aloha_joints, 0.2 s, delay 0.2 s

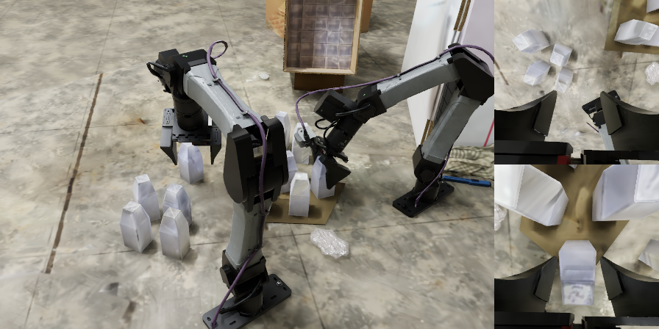R joints 42 76 43 -27 -16 -24, 192 -93 60, 17 52 -83, 94 -34 -2, 78. L joints -4 80 92 -83 11 30, 253 277 243, 31 -21 -93, -58 -81 -1, 78. Camera -499 677 836, 65 -48 -59, -59 -81 0
[-0.069, 1.402, 1.613, -1.445, 0.194, 0.521, 0.90, 0.729, 1.334, 0.747, -0.463, -0.282, -0.415, 0.90]

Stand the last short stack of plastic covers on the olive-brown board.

[-0.069, 1.402, 1.613, -1.445, 0.194, 0.521, 0.91, 0.678, 1.258, 0.980, -0.782, -0.310, -0.465, 0.90]
